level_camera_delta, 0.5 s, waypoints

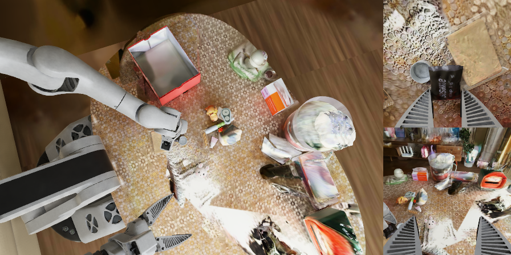R -30 810 -137, 71 63 32, 43 -2 -90, 119. L -55 1098 182, 3 99 12, -96 0 28, 55. Camera 1118, 1 99 17, 100 -1 0

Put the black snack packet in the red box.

R500500500500500500499 L498481505500499500490
